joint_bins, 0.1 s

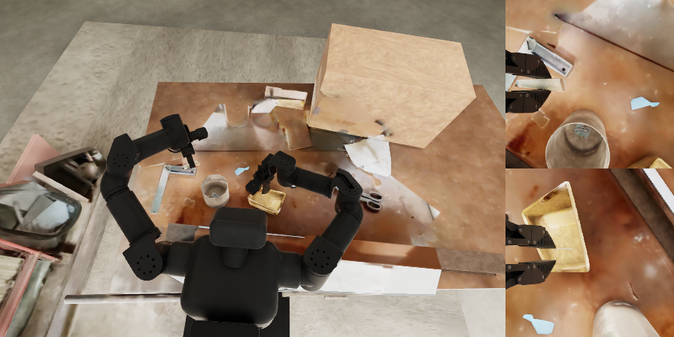R joints -80 -39 95 -102 8 12 80, 437 -74 91, 1 1 -100, 57 82 1, 21. L joints -119 40 -128 -88 62 61 -46, 509 282 169, 0 0 -100, -87 -50 0, 19. Camera -150 -45 1297, 51 2 -86, 8 -100 2

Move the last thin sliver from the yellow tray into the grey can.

129 127 129 129 129 127 127 51 128 128 128 128 128 128 128 0
